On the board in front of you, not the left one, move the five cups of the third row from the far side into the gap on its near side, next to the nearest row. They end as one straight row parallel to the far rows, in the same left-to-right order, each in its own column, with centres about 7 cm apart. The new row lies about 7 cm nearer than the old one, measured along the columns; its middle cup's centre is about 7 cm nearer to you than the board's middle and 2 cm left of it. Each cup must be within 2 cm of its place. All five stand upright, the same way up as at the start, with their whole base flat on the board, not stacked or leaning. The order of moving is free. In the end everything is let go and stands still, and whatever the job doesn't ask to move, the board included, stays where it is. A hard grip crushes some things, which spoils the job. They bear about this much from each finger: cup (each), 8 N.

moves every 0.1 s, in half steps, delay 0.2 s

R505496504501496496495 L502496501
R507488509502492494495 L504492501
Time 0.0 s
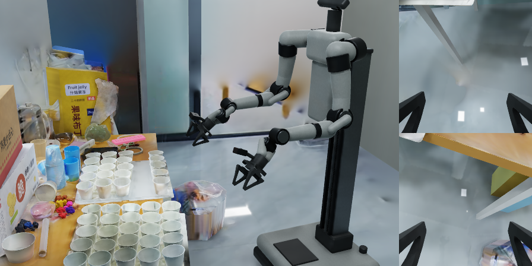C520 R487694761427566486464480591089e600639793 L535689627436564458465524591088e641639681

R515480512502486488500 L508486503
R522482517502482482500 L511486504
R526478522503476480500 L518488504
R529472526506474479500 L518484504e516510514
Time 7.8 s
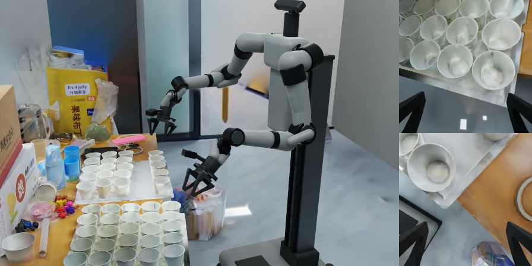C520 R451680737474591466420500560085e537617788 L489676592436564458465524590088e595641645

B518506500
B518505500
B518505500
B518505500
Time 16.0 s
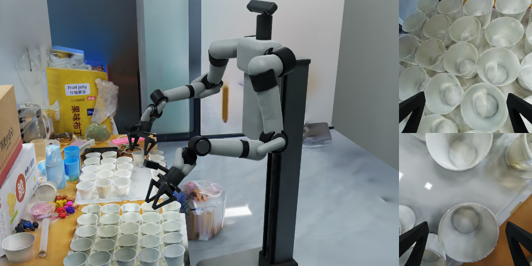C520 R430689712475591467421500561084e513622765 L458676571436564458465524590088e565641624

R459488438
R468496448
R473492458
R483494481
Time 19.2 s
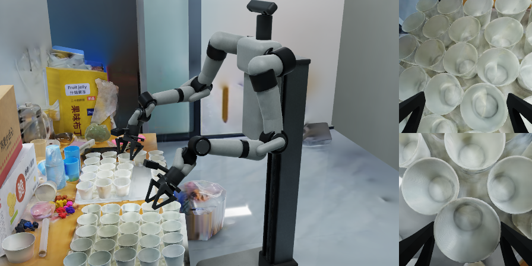C520 R421687691474590465420500560067e502623750 L458676571436564458465524590088e565641624

R556510516
R541508515
R520504514
R507502511
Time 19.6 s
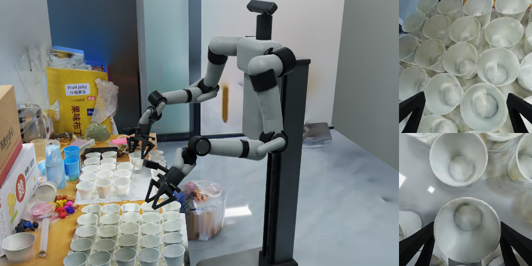C520 R432687693475590465420500560067e509626756 L458676571436564458465524590088e565641624

R502500507
R500500506
R500500506
R502500507
R500500504
hold
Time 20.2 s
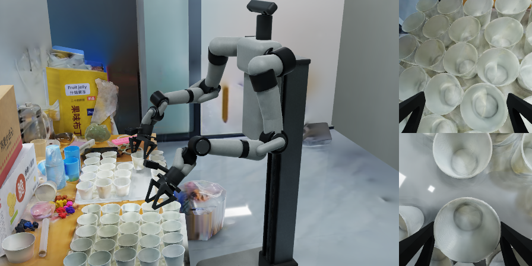C520 R434687694475590466420500560067e511627757 L458676571436564458465524590088e565641624

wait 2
R501512503
R503522503
R502522501
R500518500
R499510497499500502518
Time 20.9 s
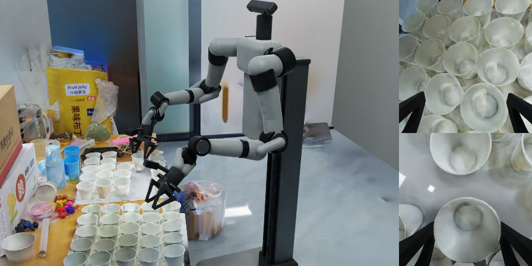C520 R434689695475591466421500561067e512627757 L458676571436564458465524590088e565641624

R500506496499500502518
R500504496500498500511
R498502495
R500502496
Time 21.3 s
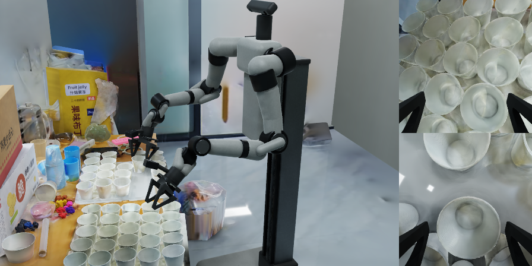C520 R434690696474591467421500561083e512627757 L458676571436564458465524590088e565641624

R498498495
R498498495
R496486492
R494472487
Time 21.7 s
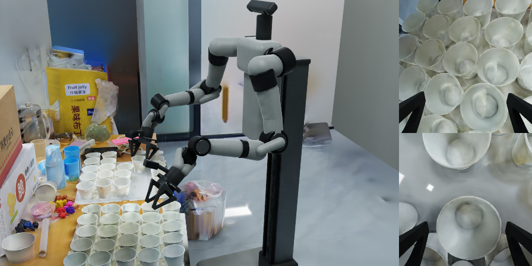C520 R434691696474591467421500561084e512627757 L458676571436564458465524590088e565641624

R482464468
R473462447
R464474436
R462490441
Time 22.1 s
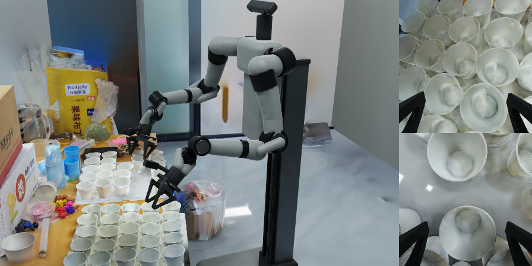C520 R431686692474591467420499561084e509626754 L458676571436564458465524591088e565641624

R472500449
R477498458
R487498478
R495496490
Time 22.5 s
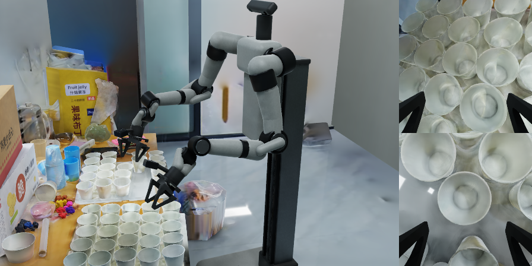C520 R425685682475591467421500561084e502625745 L458676571436564458465524591088e565641624

hold
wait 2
R501510498
R499522496
R496532488
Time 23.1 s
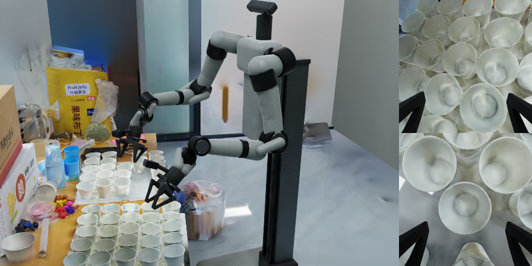C520 R424684679474591467421500561084e500625742 L458676571436564458465524591088e565641624

R492536480
R487522476
R486508476
R488500481499500502487
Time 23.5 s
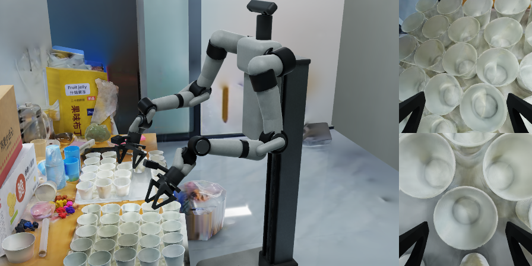C520 R423690678475591467421500561084e500625740 L458676571436564458465524591088e565641624

R493498489499500502487
R498500495500500500487
R498502499500500500494
hold
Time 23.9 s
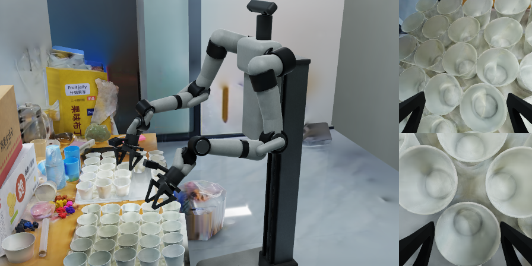C520 R421691674474591467421500561069e498625736 L458676571436564458465524591088e565641624

hold
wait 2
R508492503
R514482507
R531476507
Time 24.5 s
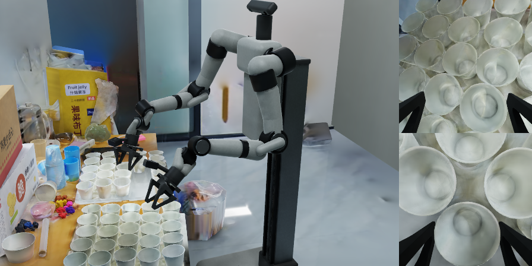C520 R420691674474591467421500561067e499625736 L458676571436564458465524591088e565641624

R547484517
R560498518
R560506516
R550508516
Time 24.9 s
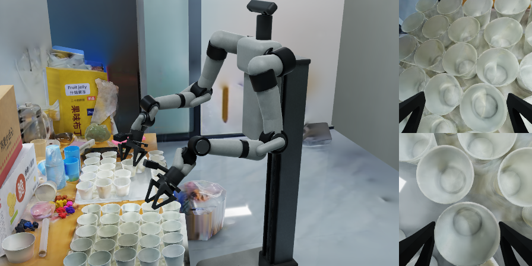C520 R427686674474590465420500560067e502627740 L458676571436564458465524591088e565641624

R538506514
R517502513
R505502510
R498500510
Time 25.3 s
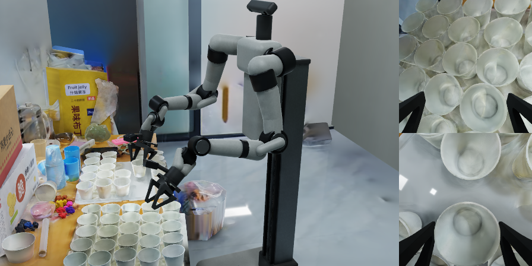C520 R435687675474590466420500560067e507631743 L458676571436564458465524591088e565641624

R498498510
R498500510
R498500510
R500500506
hold
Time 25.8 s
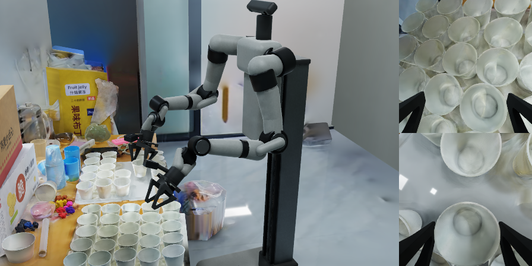C520 R436687675474590466420500560067e508631744 L458676571436564458465524591088e565641624

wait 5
R500510500
R500520500
R501520498
R501520496
